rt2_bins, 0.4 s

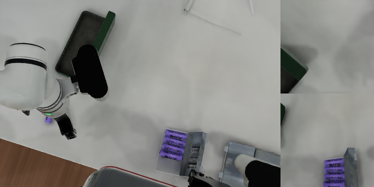R 180 -79 59, 32 46 -83, 6 -88 -46, 9. L 222 211 68, -1 -2 -100, -83 -55 2, 58. Camera 96 16 1017, 22 6 -97, 28 -96 0

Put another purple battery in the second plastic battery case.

0 128 128 128 128 128 128 241 129 156 129 129 126 87 0
